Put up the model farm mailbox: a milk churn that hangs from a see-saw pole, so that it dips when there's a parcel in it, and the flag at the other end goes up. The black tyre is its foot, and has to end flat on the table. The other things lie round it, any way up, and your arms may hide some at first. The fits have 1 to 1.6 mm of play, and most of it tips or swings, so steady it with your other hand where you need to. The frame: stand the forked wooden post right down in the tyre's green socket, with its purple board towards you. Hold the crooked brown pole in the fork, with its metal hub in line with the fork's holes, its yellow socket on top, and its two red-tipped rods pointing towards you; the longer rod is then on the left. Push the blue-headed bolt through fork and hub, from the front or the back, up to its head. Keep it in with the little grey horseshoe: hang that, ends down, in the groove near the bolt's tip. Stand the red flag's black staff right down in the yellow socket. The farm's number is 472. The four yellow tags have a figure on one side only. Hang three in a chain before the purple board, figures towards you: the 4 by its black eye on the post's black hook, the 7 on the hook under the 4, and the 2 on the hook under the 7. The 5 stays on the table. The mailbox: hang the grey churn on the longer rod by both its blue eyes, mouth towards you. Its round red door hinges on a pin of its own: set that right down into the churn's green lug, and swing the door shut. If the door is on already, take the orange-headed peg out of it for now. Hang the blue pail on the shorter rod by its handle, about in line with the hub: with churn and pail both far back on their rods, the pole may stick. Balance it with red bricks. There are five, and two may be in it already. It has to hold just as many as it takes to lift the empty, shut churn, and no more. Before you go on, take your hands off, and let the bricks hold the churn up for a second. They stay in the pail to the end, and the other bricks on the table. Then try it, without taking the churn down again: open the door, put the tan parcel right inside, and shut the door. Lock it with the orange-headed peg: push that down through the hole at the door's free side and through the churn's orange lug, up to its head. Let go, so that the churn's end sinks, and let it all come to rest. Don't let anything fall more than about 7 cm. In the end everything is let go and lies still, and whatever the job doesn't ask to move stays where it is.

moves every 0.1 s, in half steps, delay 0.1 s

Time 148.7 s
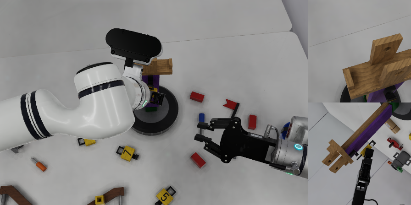C562 R522638305407513535483570430020e596609226 L497653335516586548596499471035e435584278

L502498508
hold
hold
hold
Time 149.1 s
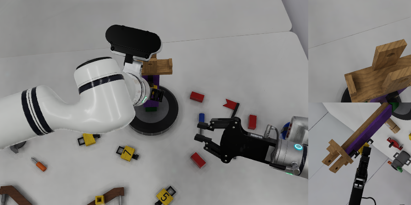C562 R522638305407513535483570430020e596609226 L497653336516586548596499471035e435584278

L504500500
L506500500
L510500500
L510500500
L508500500500498500490
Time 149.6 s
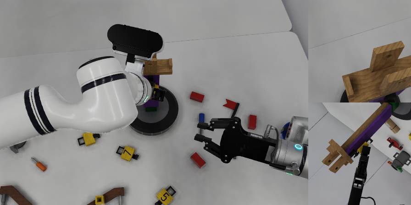C562 R522638305407513535483570430020e596609226 L498653337516586548596499471035e436584278

L504500502500496500490
L502500502500492500490
L500500502500488500490
L502500502500482502490
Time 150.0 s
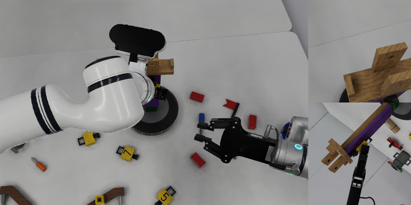C562 R522638305407513535483570430020e596609226 L499653337513586548597498477035e439583278

L502500502500478502490
L504500500500476500490
L502502500500474500490
L500502500500476502490e540480502
